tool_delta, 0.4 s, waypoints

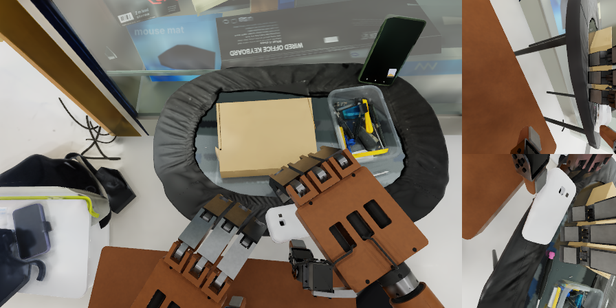R 104 527 64, -2 99 -12, -34 -12 -93, 49, tips -129 -47 138, -162 -116 127, -127 -136 127, -100 -158 117. L -19 593 -27, 25 96 12, -19 -7 98, 114, tips -132 41 142, -205 168 109, -183 201 109, -153 225 99. Camera 565, -3 93 36, 100 4 0

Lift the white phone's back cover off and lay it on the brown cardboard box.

R500499495497494499499t500500500i500500499m500500500r500500500 L497502499501499500499t500500500i501499501m500500501r500500500
